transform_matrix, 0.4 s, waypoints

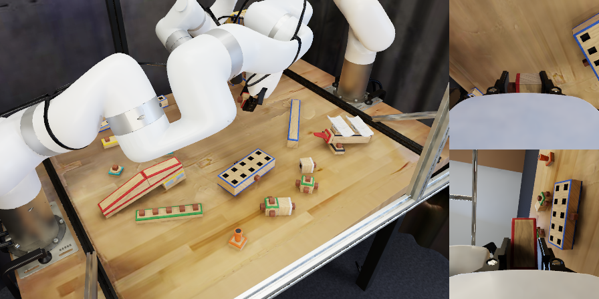R 15 19 181, -94 1 -33, 33 14 -93, 31. L -15 -51 158, 34 14 -93, -84 49 -23, 43. Camera -679 499 700, 63 -45 -64, -58 -82 0
right matrix: -0.040 0.332 -0.942 0.015 0.990 0.138 0.007 0.019 0.132 -0.933 -0.334 0.181; gripper: 0.031
left matrix: -0.430 -0.838 0.336 -0.015 -0.859 0.495 0.135 -0.051 -0.279 -0.230 -0.932 0.158; gripper: 0.043

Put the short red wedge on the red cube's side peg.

right matrix: -0.039 0.331 -0.943 0.015 0.990 0.139 0.007 0.019 0.133 -0.933 -0.333 0.181; gripper: 0.000
left matrix: -0.426 -0.843 0.330 -0.010 -0.861 0.489 0.139 -0.036 -0.278 -0.225 -0.934 0.161; gripper: 0.000
